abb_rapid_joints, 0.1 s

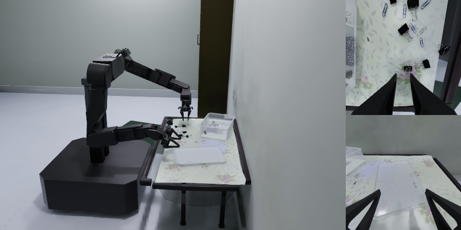R joints 5 5 -1 -106 -4 0 32, 438 -217 105, 93 1 -37, 2 -100 1, 99. L joints 52 -43 -67 72 38 -61 -48, 439 261 57, 2 -20 -98, -100 -1 -2, 29. Camera 598 -1754 828, -12 93 -34, 99 12 0
T_ROB_R: MoveAbsJ [5.4,4.6,-0.7,-105.8,-4.0,-0.2,32.3], vmax, fine, tool0;
T_ROB_R: g_MoveTo 99.2;
T_ROB_L: MoveAbsJ [52.3,-43.0,-67.2,71.5,38.3,-61.4,-48.4], vmax, fine, tool0;
T_ROB_L: g_MoveTo 29.4;

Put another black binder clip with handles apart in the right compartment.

T_ROB_R: MoveAbsJ [5.6,4.6,-0.8,-105.5,-4.1,-0.1,31.8], vmax, fine, tool0;
T_ROB_L: MoveAbsJ [51.3,-42.5,-67.7,71.5,38.5,-61.3,-48.4], vmax, fine, tool0;
T_ROB_L: g_MoveTo 30.2;
